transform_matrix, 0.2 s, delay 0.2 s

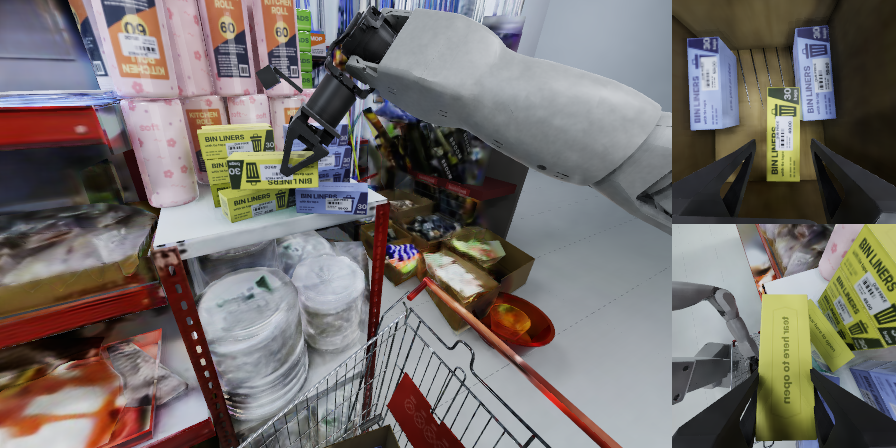R 587 138 111, -6 61 -79, 99 11 1, 48. L 394 39 -706, 10 -41 -90, -98 -21 -1, 68. Base. Camera 148 61 223, 89 0 -45, -1 -100 0
right matrix: -0.086 0.994 -0.060 0.587 0.782 0.105 0.614 0.138 0.617 0.006 -0.787 0.111; gripper: 0.048
left matrix: 0.192 -0.977 0.096 0.394 -0.884 -0.214 -0.415 0.039 0.426 -0.005 -0.905 -0.706; gripper: 0.068
base: 0.000 0.000 0.000

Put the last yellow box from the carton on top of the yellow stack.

right matrix: -0.083 0.994 -0.067 0.586 0.785 0.107 0.610 0.144 0.613 -0.002 -0.790 0.107; gripper: 0.030
left matrix: 0.193 -0.977 0.095 0.394 -0.884 -0.215 -0.414 0.039 0.425 -0.004 -0.905 -0.706; gripper: 0.070
base: 0.000 0.000 0.001
